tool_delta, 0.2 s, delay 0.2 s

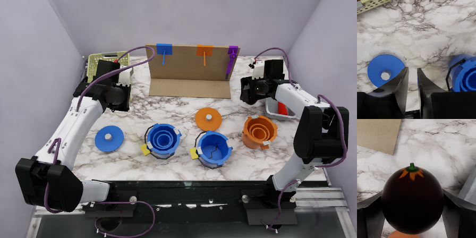R 327 753 549, -16 77 62, 97 1 23, 74. L -206 659 430, 10 82 56, 98 1 -18, 15. Camera 852, 0 87 49, 100 0 0

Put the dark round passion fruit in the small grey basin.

R521566480490500516459 L500500500500500500499
